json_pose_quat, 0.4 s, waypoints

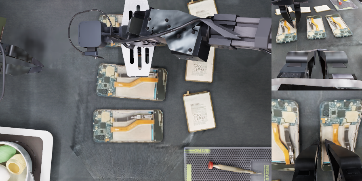R 91 4 16, -1 19 -98, 100 2 -1, 9. L 39 195 82, -17 -85 -49, -98 19 0, 0. Camera -26 -17 865, 2 2 -100, 0 -100 -2
{"right": {"position": [0.091, 0.004, 0.016], "rotation": [0.069, -0.698, -0.710, -0.063], "gripper": 0.009}, "left": {"position": [0.039, 0.195, 0.082], "rotation": [0.389, 0.550, -0.666, 0.320], "gripper": 0.000}}

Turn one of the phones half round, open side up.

{"right": {"position": [0.090, 0.004, 0.014], "rotation": [0.067, -0.698, -0.711, -0.061], "gripper": 0.007}, "left": {"rotation": [0.389, 0.549, -0.667, 0.320]}}
